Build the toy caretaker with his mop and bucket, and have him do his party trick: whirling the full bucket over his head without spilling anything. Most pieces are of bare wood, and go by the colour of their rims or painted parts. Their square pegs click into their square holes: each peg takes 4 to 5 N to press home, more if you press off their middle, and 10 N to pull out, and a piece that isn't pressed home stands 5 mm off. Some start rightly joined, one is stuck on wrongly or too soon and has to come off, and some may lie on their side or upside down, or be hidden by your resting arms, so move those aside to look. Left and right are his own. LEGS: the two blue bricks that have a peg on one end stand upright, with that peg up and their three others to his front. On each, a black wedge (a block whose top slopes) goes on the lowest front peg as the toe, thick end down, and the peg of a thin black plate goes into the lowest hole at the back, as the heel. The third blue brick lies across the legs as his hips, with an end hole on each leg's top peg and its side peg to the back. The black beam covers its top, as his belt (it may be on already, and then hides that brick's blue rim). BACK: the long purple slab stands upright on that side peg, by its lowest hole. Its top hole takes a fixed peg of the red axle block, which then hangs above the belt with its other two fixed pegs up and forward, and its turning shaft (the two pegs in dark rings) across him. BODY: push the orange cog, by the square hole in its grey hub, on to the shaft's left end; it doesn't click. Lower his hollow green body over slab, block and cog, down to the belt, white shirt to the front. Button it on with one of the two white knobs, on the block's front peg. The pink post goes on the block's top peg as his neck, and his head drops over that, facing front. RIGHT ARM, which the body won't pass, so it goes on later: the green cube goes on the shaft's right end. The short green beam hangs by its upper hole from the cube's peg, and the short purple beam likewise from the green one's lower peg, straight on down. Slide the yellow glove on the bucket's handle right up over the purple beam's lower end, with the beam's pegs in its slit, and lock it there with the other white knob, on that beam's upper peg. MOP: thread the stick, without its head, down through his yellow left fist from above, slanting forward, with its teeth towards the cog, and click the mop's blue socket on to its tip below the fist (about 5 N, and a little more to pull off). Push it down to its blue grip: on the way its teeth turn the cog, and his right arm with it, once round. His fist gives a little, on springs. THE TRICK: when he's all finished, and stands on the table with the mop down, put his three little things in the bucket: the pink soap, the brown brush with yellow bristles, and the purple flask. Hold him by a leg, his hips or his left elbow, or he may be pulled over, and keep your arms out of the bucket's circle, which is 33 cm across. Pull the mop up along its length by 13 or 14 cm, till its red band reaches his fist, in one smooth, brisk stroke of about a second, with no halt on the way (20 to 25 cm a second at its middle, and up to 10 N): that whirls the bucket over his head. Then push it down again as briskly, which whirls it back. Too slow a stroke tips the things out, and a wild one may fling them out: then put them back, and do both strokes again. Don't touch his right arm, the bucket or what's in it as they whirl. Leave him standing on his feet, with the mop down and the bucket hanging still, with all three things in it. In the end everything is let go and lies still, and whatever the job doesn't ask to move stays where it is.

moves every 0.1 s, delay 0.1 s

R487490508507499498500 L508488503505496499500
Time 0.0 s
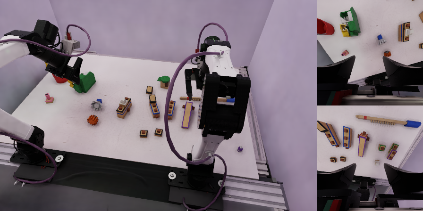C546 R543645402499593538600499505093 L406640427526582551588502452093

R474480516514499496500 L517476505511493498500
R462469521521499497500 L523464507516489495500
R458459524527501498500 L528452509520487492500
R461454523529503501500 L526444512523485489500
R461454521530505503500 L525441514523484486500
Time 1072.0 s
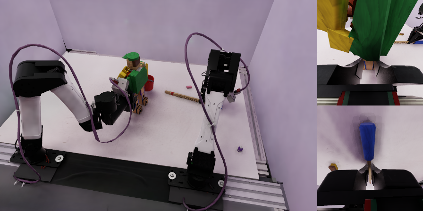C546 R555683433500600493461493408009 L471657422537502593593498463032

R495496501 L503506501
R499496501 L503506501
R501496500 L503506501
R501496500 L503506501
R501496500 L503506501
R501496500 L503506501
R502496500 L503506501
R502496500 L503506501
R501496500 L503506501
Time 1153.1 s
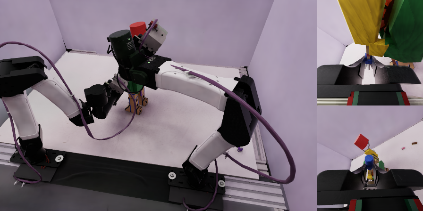C546 R484598413519511598581554478021 L451649427521500598583552482022

R498506502498500498490 L497507500499500502490
R499503502499501498490 L495509500498499503490
R501501502499501499490 L493512500498498504490
R501499502500502500490 L492513500498498505490
R501499502 L492513500498498505490
L492513500498498505490
R501499502 L492513500498498505490
R501499502 L492513500498498505490
R501499502 L493513500498498505490
L493513500498498505490
L493512500498498505490
L493512500498498505490
L493512500498498505490
L493512500498498505490
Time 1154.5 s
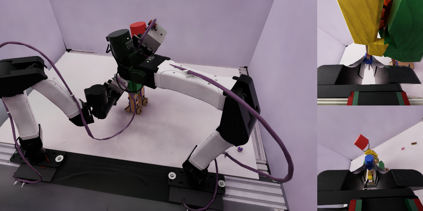C546 R484597414520511597581554477022 L451649427521500598583553482022

L493512500498498505490
L493512500498498504490
L493512500498498504490
L494512500498499504490
L494512500498499504490
L494512500498499504490
L494512500498499504490
L494511500498499504490
L494511500498499504490
L494511499498499504490
L495511499498499504490
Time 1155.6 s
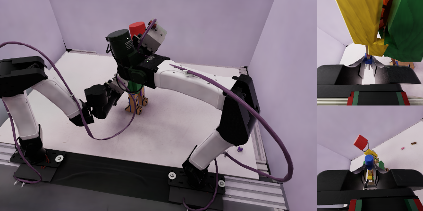C546 R484598414521511597581554477022 L451649427521501598583553482022

L495511499498499504490
L494511499498499504490
L494511500498499504490
L494511500498499504490
R502496499 L493512499498499504490
R504494499502501501490 L493513499498499505490
R505491499502502502490 L492514499497498506490
R505490499502502502490 L492514499497498506490
R505490499502502502490 L492514499497498506490
R505491499502502502490 L492514499497498506490
R505491499503502502490 L492514499497498506490
R505491499503502502490 L492514499498498506490
R505491499503502503490 L492514499498499506490
R505491499503502503490 L492513499498498506490
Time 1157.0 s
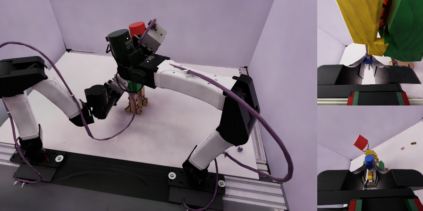C546 R484598413521511597581554477022 L452649427521501598583553482022

R505490499503502503490 L492512499498498506490
R505490500503502503490 L492512499498498506490
R505490499503502503490 L492512499498498506490
R505490499503502503490 L492512499498498506490
R505490499503502503490 L492512499498498506490
R505490500503502503490 L492512500498498505490
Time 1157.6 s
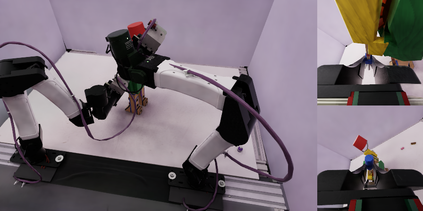C546 R484598413521511597581553477022 L452650427521501598583553481022

R505490500503502503490 L492511500498498505490
R505489500503502503490 L493509500498498504490
R505489500503502503490 L497503501
R505489500503502504490 L503492503501500497490
R504489500503502504490 L506489503502501494490
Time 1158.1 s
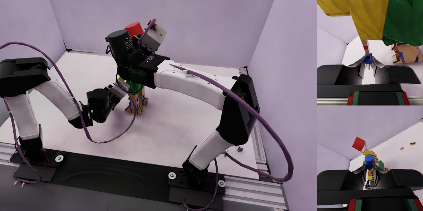C546 R484598413521511597581553476022 L448656426518507598578560482022

R504489500503502504490 L506488503502501494490
R504489500503502504490 L507487503503502493490
R504489500503501504490 L507487503503502493490
R504490500503501504490 L507487503503502493490
R503490500503501504490 L507486503503502493490
R503490500503501504490 L508485503503502493490
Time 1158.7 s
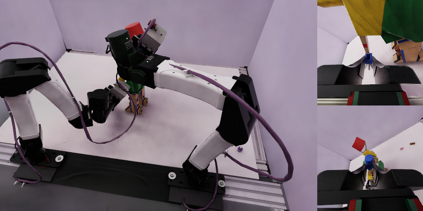C546 R484598413522511597581553476022 L448656426518507598577561482022

R503490500503501504490 L507485503503502493490
R503490500503501504490 L508485503503502493490
R502493500502500503490 L506488504503502492490
R500496500501499502490 L505490505503503491490
R498499500500498501490 L504491506504503490490
R496502500499497500490 L504493506504504490490
R495504500498496499490 L506493506504505489490
R495504500498496499490 L508490505504505489490
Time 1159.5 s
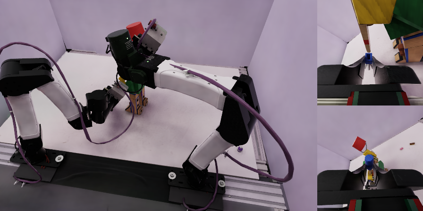C546 R484598413522511597581553476022 L446658427517507598578560482022

R495504500498496499490 L509486504504504490490
R495504500498496499490 L511485503504504490490
R495504500498496499490 L511485503504504491490
R495504500498497499490 L510486503504504492490
R497503500 L510486503503504493490
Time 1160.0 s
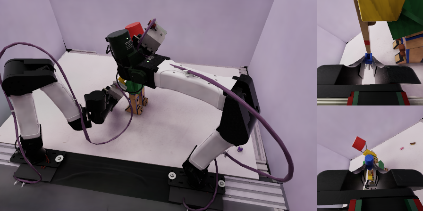C546 R484598413520512597582553477022 L446658427518505598580558482022

R497503500 L509486502503503493490
R497503500 L508486502503503493490
R497502500 L508486503503503493490
R498502500 L508486502503503493490
R498502500 L508486502503503493490
R497503500 L508486502503503493490
R497502500 L508486502503503493490
R497503500 L508486502503503493490
R497502500 L508487502503503494490
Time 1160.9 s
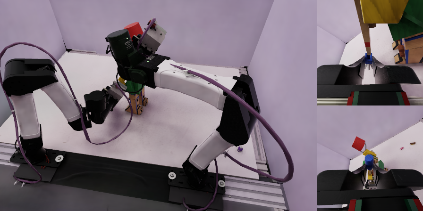C546 R484598413520512597582552477022 L447658427519504598580557482022

R497502500 L506489502502502495490
R497502500 L504491502502501496490
R497503500 L503492502501501497490
R497503500 L503493502501501497490
R497502500 L503493501
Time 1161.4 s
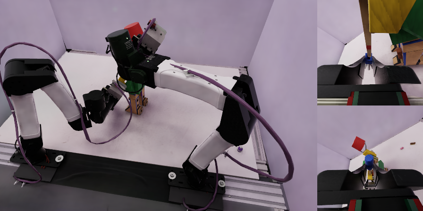C546 R484598413520512597582552477022 L447657428521503598582555481022

R498502500 L503493501
R498502500 L502493501
R498502500 L503493501
R498502500 L502493501
R498502500 L502493501
R498502500 L502493501
R498502500 L502493501
R498502500 L502493501
R499501501 L502494501
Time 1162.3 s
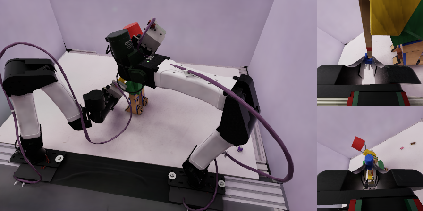C546 R483598413519512597582552477022 L448656428521503598582554481022

R499501501 L502495501
L502497501
L502498501
L502498501
L502498501
L502499498
L503500495500499499490
L504502493499499499490
L505503491
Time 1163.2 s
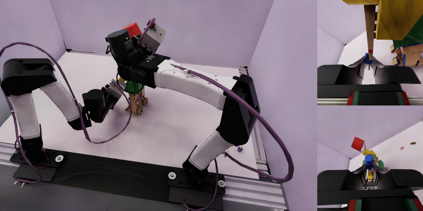C546 R483599413519513597582552477022 L448656428521502598583553481022

L504503492
L503503493
L502503495
L501503496
L501503496
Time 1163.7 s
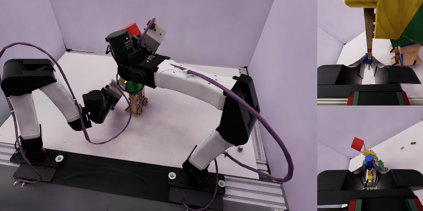C546 R483599413519513597582552477022 L448656427521502598583552481022

L502503496
L502503496
L502503497
L501503498
L501503498
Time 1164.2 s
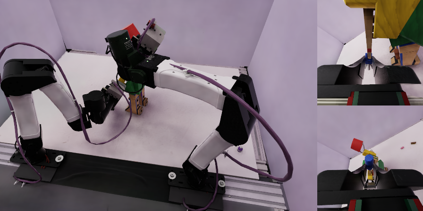C546 R483599413519513597583552477022 L448656426521502598584552481022

L501503498
L501503498
L501503498
L501503498
L501503499
L501503500
L501503500
L501503500
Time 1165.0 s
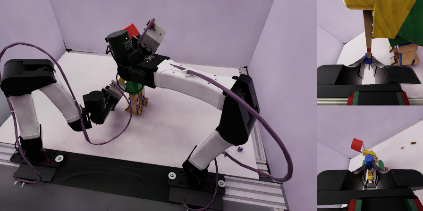C546 R483599413519513597583552477022 L448656426520502598584552482022

L500503500
L500503500
L500503500
L500503500
L500503500
L500503500
L501502500
L501502500
L501502500
L503500498
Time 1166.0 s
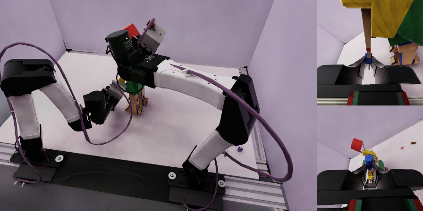C546 R483599413519513597582552477022 L448656426520502598583552482022

L505498496
L506495496
L505493497
L504490498
L505487498
L505487498
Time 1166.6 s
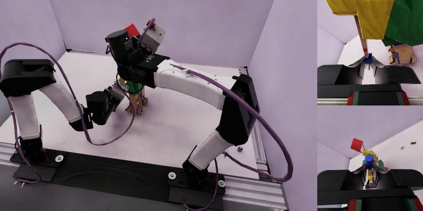C546 R483599413519513597583552477022 L450656424519504598582555482022

L505487499500501497490
L505489499500501497490
L504491499500501497490
L504492499501502497490
L504493499501502497490
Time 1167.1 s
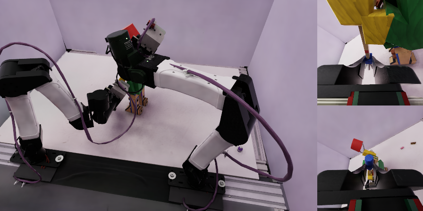C546 R483599413519513597583551477022 L450655424518504598582555482022

L504492499501502497490
L504492499501502497490
L504492499501502497490
L504493499501502497490
L504492499501502497490
L504492499501502497490
L504493499501502497490
L504493499501502497490
L504492499501502497490
L504492499501502497490
L504492499501502497490
L504493499501502497490
L503492499501502497490
L503493499501502497490
L503493499501502497490
L503493499501502498490
L503493499
L503494499
L503493499
L502492500501502498490
L502491500501502498490
L502490499
L504488499501501497490
L504489499501501497490
L504490499501501497490
